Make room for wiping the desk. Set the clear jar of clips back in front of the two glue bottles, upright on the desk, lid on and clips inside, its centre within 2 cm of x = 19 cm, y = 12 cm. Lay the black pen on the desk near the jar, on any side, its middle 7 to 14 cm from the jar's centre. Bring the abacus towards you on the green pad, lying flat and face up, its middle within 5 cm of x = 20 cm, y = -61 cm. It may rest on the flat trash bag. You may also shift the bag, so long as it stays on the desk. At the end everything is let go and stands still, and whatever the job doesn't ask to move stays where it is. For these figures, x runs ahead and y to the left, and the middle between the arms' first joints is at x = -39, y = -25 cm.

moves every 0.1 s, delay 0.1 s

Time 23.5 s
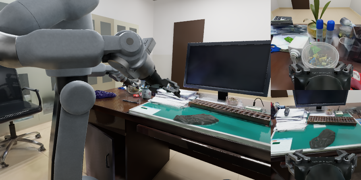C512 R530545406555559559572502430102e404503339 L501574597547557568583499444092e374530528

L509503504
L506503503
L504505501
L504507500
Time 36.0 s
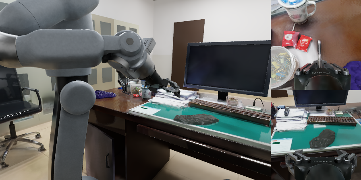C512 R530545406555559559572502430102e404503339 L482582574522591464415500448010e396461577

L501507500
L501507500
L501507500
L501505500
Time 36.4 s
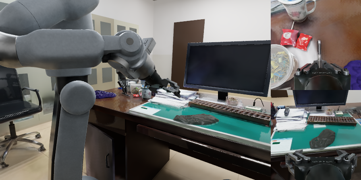C512 R530545406555559559572502430102e404503339 L482585574522591464415500448010e397462577

L501503500
hold
hold
hold
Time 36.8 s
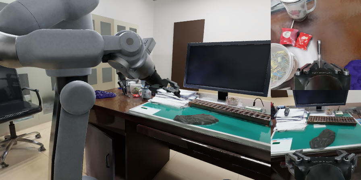C512 R530545406555559559572502430102e405504339 L482585574522591464415500448010e398463577

R510508508499496501500 L501500499500500499536
R520515515497492501500 L501500499500500499536
R524516517497491501500 L498485500500500500529
R522516516497491501500e553502476 L496470501500500500511
R517513512497493501500e544495478 L500469501
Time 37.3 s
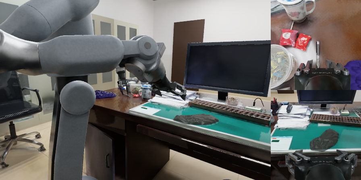C512 R537550412548562562578501438102e419508333 L481582574522591464415500448043e395461577

R518515512497492501500 L493473499498494497500
R522517516497491502500 L484474499496487495500
R527519518496491502500 L477476502495482494500
R527519518496490502500e564491489 L478478498495482493500
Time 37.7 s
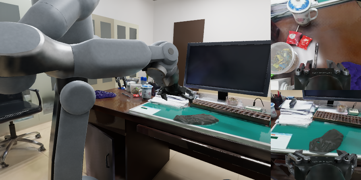C512 R545556417539566564585501447102e439507326 L477571575530588464422501437044e382457576

R526519518496490502500e564486491 L476479497495483493500
R527520515495490501500 L475480497495483493500
R527520517496490501500 L477480498495482493500
R528519516496491501500 L476479499495482493500
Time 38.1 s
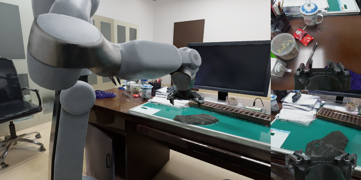C512 R556563425528570566592501460102e463505324 L467563576547582468442502419044e360455569

R528519516496491501500e552495514 L476479499495483493500
R528518517497491501500e549496518 L477480499496483494500
R519511508498494501500 L487487498498490496500e478490483
R515512506498496501500 L496492497499496498500e492491493
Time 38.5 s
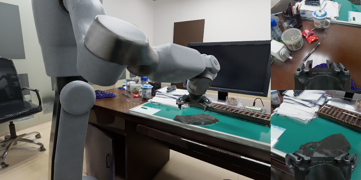C512 R566570431518573566596501472102e482504330 L457556577561576476463500407044e342454559

R513515507498496501500 L498495499499498499500
R513515509499496501500 L496496500499497499500
R508510506 L497498501
R505509503
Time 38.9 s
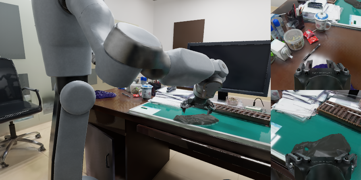C512 R571575433514575565597502478102e489506335 L456554577563574477467499406044e340451557

R502510502
R501511501e504500502
R501509501e504498501
R502507500
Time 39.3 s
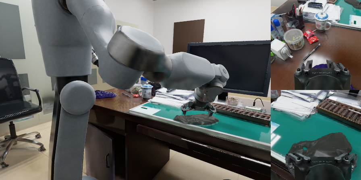C512 R571579434513574565598502478102e490507336 L456554577563574478467499406044e340451557

R502506499
R501508499
R500510499
R500510499
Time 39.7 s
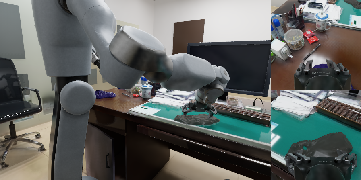C512 R572580435514574566598501478102e490507337 L456554577563574478467499406044e339451557

R499508498
R499506498
R499505498
R498505498
R498505498
R499505498
R499504498
R499503498
R499503498
R499503498
R499503498
R499503498
R499503498
R499503498
R499503498
R499503498
R496503500
R494502502
R482502510499506500500
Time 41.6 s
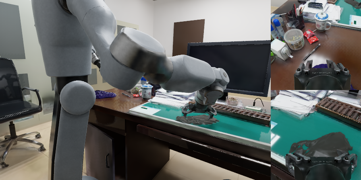C512 R572581435514574566597501478103e490508337 L456554577563574478467499406044e339451557

R471502518499511501500
R461502524500512502500
R459502525501512502500
R459502525501512502500
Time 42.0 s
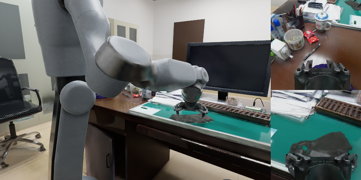C512 R565581441526575561592499461103e482512337 L456554577563574478467499406044e339451557

R460502525501512502500e484505498
R460502524501511502500e503490490
R460503521499509501500
R460503523500510502500
